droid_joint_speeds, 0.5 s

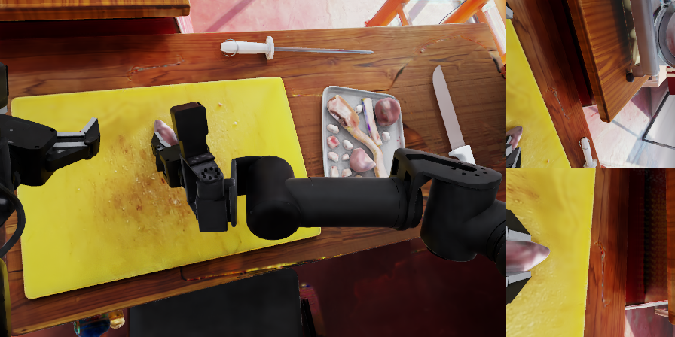R joints 136 -175 -85 -84 -79 2 -62, 382 173 45, 69 29 -66, 33 -94 -8, 31. L joints 25 18 30 -152 15 70 -30, 356 323 218, 78 -23 -58, -27 -96 2, 107. Camera 142 185 705, 26 -25 -93, -6 -97 24

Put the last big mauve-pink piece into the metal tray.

[-0.11, 0.13, -0.06, -0.35, -0.10, 0.11, -0.20, 0.79, 0.00, 0.00, 0.00, 0.00, 0.00, 0.00, 0.00, 0.00]
